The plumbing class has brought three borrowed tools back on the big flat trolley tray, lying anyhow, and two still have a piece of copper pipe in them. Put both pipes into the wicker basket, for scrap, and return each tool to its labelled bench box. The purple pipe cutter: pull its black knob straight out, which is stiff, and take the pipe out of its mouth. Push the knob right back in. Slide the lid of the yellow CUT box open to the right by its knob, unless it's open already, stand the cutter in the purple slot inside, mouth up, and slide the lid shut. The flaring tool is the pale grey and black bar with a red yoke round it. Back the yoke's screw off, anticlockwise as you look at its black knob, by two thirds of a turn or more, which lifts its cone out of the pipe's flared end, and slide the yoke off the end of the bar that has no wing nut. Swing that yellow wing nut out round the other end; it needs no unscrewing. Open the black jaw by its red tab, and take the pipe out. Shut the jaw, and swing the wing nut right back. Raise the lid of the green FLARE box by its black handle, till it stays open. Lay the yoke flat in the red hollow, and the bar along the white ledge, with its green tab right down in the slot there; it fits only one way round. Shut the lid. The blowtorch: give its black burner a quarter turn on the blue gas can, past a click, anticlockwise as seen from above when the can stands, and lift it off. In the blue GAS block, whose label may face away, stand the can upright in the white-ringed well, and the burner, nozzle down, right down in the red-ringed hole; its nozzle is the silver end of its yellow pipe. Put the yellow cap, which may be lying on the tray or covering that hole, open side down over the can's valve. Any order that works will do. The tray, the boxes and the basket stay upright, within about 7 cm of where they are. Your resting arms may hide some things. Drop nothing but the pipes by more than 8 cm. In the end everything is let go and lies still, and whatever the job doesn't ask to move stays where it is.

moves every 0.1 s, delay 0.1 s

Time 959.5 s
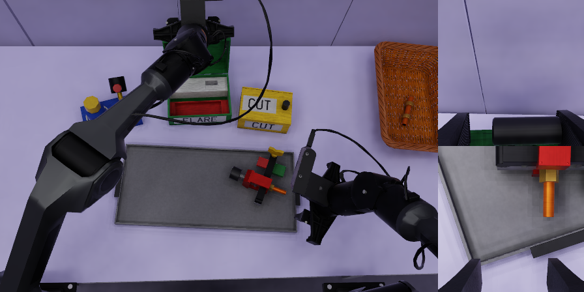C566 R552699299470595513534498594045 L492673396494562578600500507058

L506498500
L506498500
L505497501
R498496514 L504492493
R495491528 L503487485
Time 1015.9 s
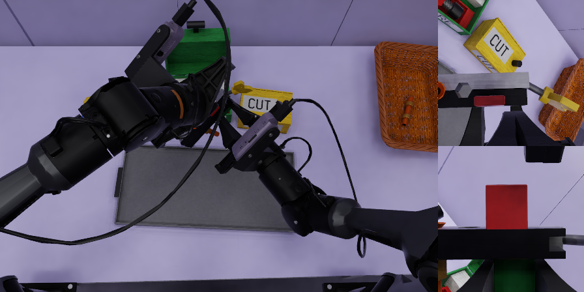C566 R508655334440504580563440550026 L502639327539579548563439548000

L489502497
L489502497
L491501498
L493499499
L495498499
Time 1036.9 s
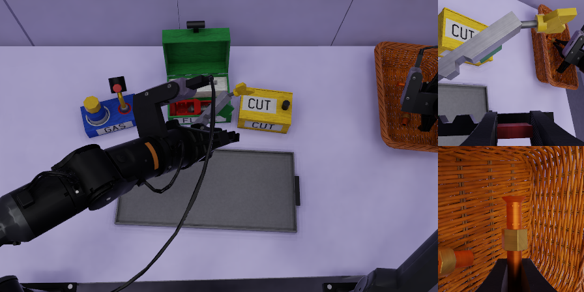C566 R632703377503565576505424565009 L504646316561560552574434488022

R500505498
R500504498
R500503499
hold
hold
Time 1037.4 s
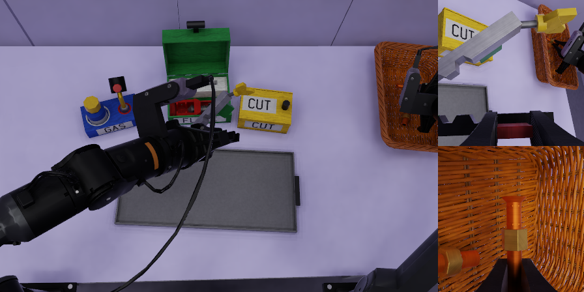C566 R632704376505566575505425566009 L504646316561560552574434488022

hold
hold
R500500500500500500526
R500499500500500500526
R500499500500500500519
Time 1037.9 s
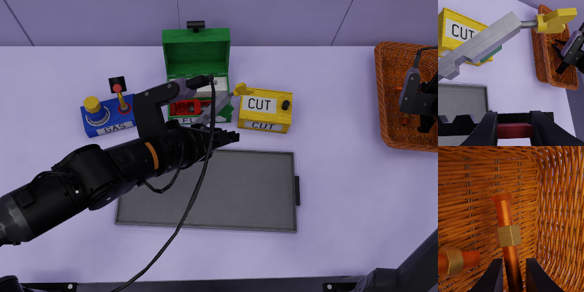C566 R632704376505566575505425566023 L504646316561560552574434488022

hold
hold
hold
hold
R499486500501500501500 L500500504496501501490
R499472499501500502500 L499500508492503502490
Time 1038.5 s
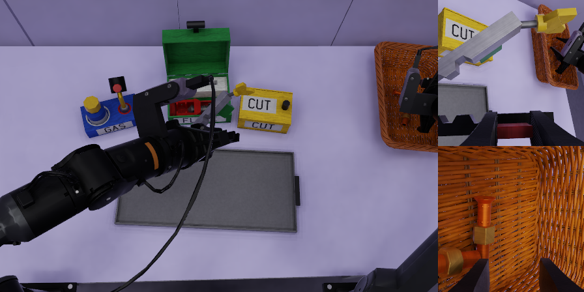C566 R632704376505566575506425566034 L504646316561560552574434488022

R494465498504503508500 L499501511488505501490
R490464498507505514500 L501506511486507500490
R480469496508505520500 L502510509485510498490
R472473492508504523500 L502512509485511496490
R465476489506503523500 L503513508486512492490
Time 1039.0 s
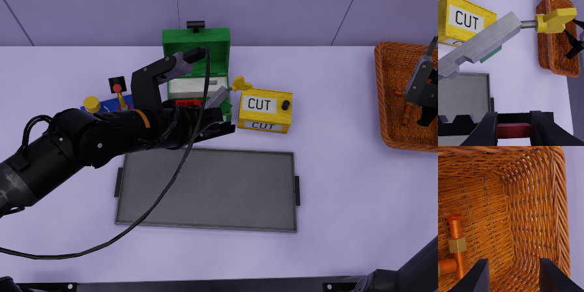C566 R627693375499563578521424562034 L502646321565566537573432493022

R462478489505502523500 L503512507486512489490
R469482492504501518500 L504509505489509490490
R466484492503500517500 L504508504491508489490
R461485491503499517500 L504509504492507488490
R460486491503499517500 L504509502492507488490
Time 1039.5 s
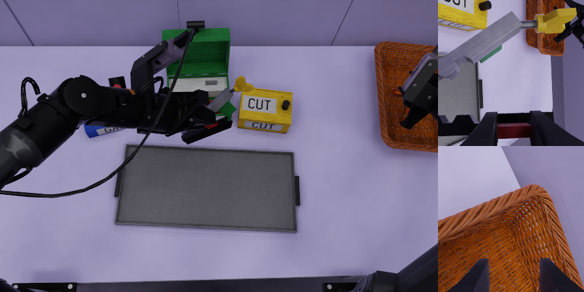C566 R614687370486558580543431558034 L502650326576561520564423494022

R458486491502498517500 L503512502491506487490
R457487490502498517500 L503513501491506486490
R455487489501497517500 L503513500491506485490
R454488489501496517500 L504512500492504484490
R454488489500496517500 L504511499493503484490
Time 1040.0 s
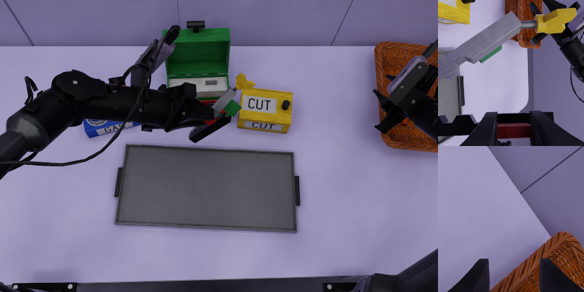C566 R598684366473554579556442559034 L502654329586549512550413497022

R453488488500496516500 L504511500493502483490
R467490492501497512500 L503507498494502487490
R467491492501497512500 L503502496496502491490
R464491491500496513500 L503499495497502494490
R458490488499495515500 L504498494496503495490
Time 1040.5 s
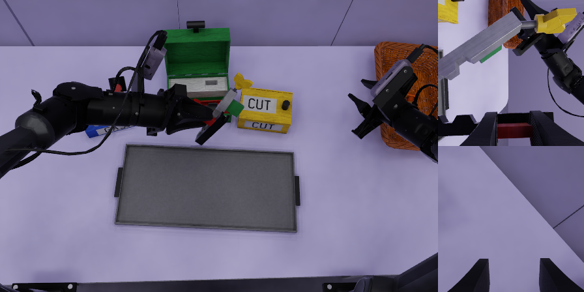C566 R582682361460550577563454563034 L502657331592538511538408500022

R467490492500495511500 L503499493496503496490
R467491492499495511500 L503499493496502496490
R463491490499495512500 L503499495497502497490
R456491488498494515500 L502500497498501498490
R467492491499495511500
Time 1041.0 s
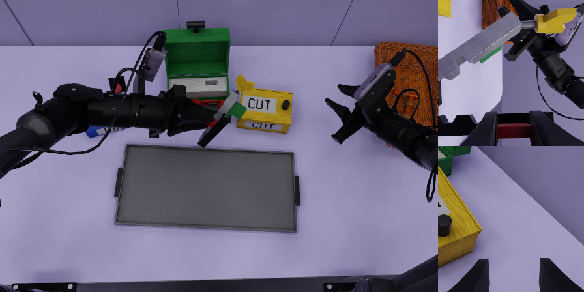C566 R568681357448547572565467568034 L502657329593535509535406501022

R468491491498495512500
R464491490498494512500
R457491487497493514500
R454491486496492515500
R454492486495492515500
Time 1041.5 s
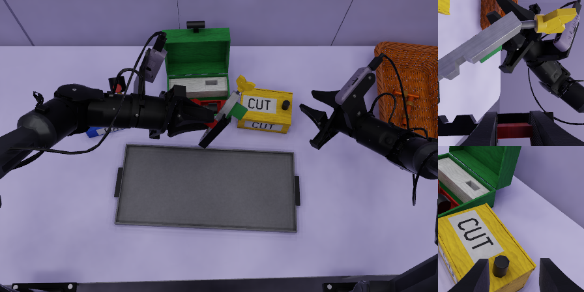C566 R553681352436542565564482575034 L502657329594534508534406502022

R457492487495492515500
R457494487494492515500
R458496487493492515500
R462497488493493513500
R473497491496495510500
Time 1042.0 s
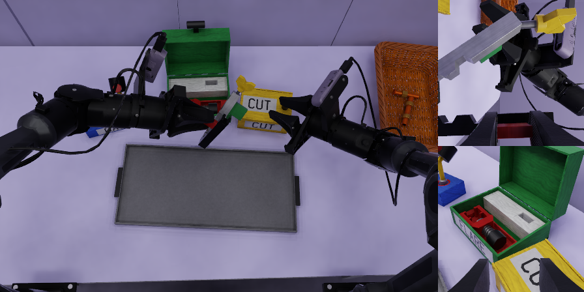C566 R535679347423535554557500582034 L502657329594534508534406502022

R478496493497496509500
R481496495497496508500
R481496495496496508500
R483496496497496507500
R486495497499497506500
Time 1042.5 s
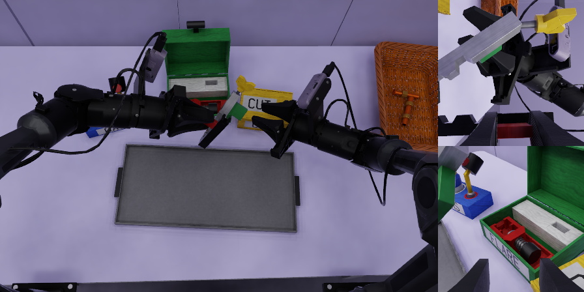C566 R527679344418532547552511584034 L502657329594534508534406502022

R488494498500498506500
R489494499500498505500
R489494499499498505500
R489495499499497505500
R492494500500498505500
